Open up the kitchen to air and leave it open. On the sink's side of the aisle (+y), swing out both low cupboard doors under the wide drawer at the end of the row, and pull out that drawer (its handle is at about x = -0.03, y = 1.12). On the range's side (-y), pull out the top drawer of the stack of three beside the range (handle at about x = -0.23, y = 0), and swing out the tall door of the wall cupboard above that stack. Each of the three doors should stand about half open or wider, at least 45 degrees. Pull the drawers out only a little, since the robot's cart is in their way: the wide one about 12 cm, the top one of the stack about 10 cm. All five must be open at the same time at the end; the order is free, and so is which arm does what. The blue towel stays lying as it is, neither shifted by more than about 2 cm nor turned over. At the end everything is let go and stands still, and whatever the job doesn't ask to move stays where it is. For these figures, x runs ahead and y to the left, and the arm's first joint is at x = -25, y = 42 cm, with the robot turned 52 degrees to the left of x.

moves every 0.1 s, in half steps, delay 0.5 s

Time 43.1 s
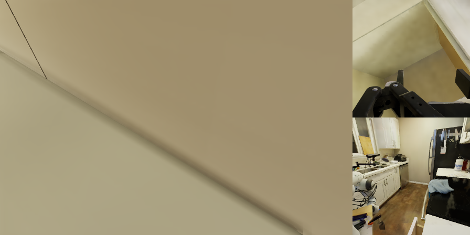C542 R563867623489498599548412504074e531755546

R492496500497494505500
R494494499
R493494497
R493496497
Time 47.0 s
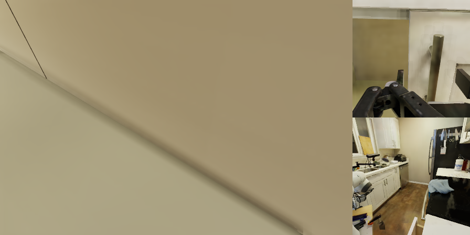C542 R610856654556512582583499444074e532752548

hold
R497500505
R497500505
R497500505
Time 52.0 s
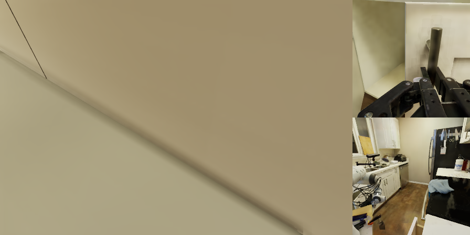C542 R596857597503516599600499497013e533744534

R525498421511510502490
R519498440511508502490
R520498450509510502490
R518498461509510502490
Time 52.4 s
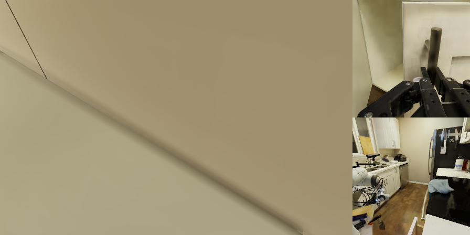C542 R597857584498516599600499502013e531748530

R515498466509512502490
R516498470509512502490
R514498472509512502490
R513498477511510502490
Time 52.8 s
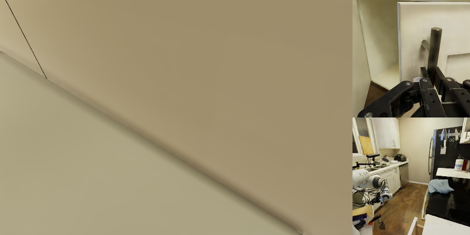C542 R600857574501516599600499499013e529752525

R511498477511510502490
R512498479511510502490
R512498479511512502490
R511498483511510502490
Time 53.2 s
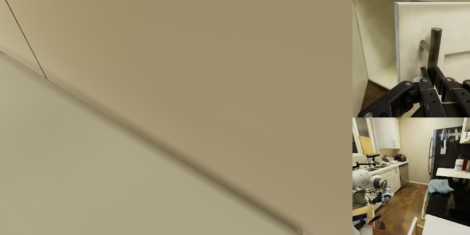C542 R602857569504516599600499497013e528753523

R508498488511510502490
R506498492511508502490
R503498495511508504490
R503498497511508504490
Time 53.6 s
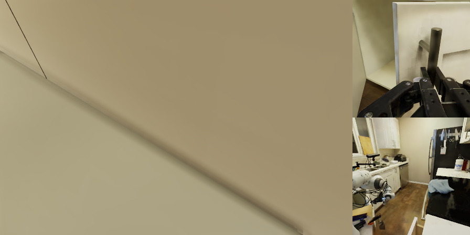C542 R603857566505516599600499495013e527754522

R503498497511508502490
R502498500511508502490
R502496489509508502521
R499496478504508501521
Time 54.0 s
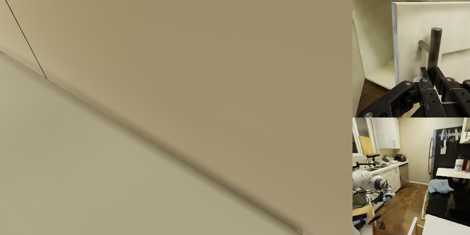C542 R604857565506516598600499494013e527755522

R495494460502510502522
R484494446502512502513
R465494455504512507508
R446492469507510511505
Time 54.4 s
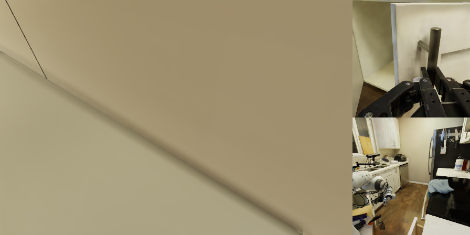C542 R604857564509513599600500491013e526756520

R426488492508506517508
R414484511509504521500
R406478529507500523505
R402472539508498525500
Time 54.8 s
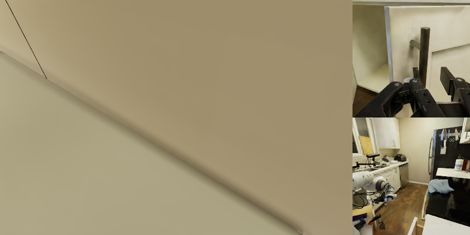C542 R606856557516511598599500484035e524756517

R399466552508496525500
R398460558508496527500
R403454569506496527500
R407450578507494529500
